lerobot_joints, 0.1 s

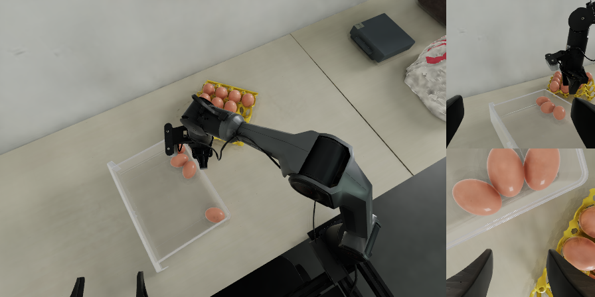R joints 31 121 -99 -3 64 -37, 399 -79 100, 13 1 -99, 92 -37 12, 48. L joints 9 0 0 99 -32 -94, 167 205 247, 92 -39 -2, -39 -91 -11, 99. Camera 117 -13 755, 35 -17 -92, -46 -89 -1
{"right_j1.pos": 30.5, "right_j2.pos": 121.5, "right_j3.pos": -98.6, "right_j4.pos": -3.2, "right_j5.pos": 63.7, "right_j6.pos": -37.3, "right_grip.pos": 49, "left_j1.pos": 9.3, "left_j2.pos": -0.3, "left_j3.pos": -0.2, "left_j4.pos": 99.3, "left_j5.pos": -32.4, "left_j6.pos": -94.4, "left_grip.pos": 100}

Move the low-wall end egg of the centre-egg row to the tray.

{"right_j1.pos": 39.0, "right_j2.pos": 122.0, "right_j3.pos": -99.7, "right_j4.pos": -14.6, "right_j5.pos": 64.5, "right_j6.pos": -57.5, "right_grip.pos": 48, "left_j1.pos": 9.3, "left_j2.pos": -0.3, "left_j3.pos": -0.2, "left_j4.pos": 99.3, "left_j5.pos": -32.4, "left_j6.pos": -94.4, "left_grip.pos": 100}
